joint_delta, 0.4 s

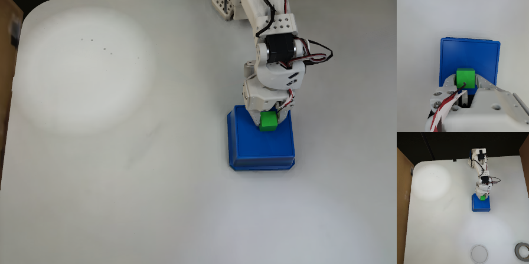R joints -2 24 -24 75 92, 275 12 69, 24 -1 -97, -1 -100 1, 23. Camera 474 -108 610, -33 0 -94, 8 100 -3

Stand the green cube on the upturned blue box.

R504504497502498477
